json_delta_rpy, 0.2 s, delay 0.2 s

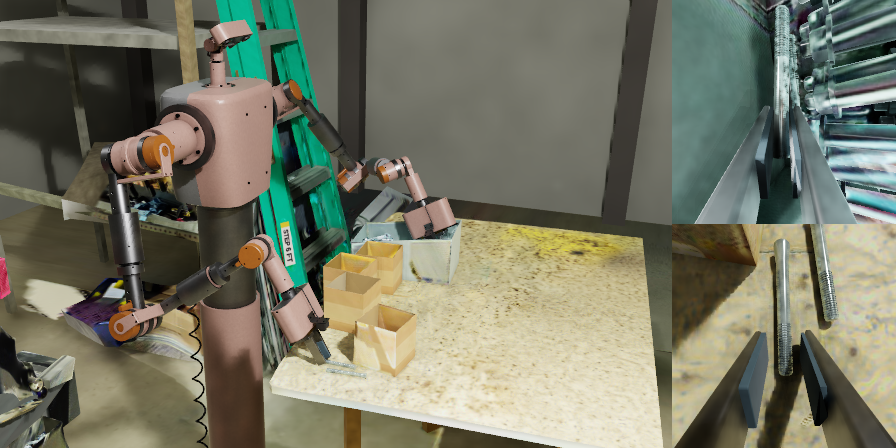R 427 -344 18, 50 -1 -87, -1 -100 1, 21. L 577 275 51, 47 -14 -87, -87 8 -49, 9. Camera 948 -1676 862, -32 88 -34, 94 34 0

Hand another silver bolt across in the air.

{"right": {"position": {"x": 0.3, "y": -0.2, "z": -0.3}, "grip": 0.00}, "left": {"position": {"x": 0.2, "y": 0.1, "z": 0.9}, "rotation": {"roll": 0.1, "pitch": -0.1, "yaw": 0.0}, "grip": 0.36}}
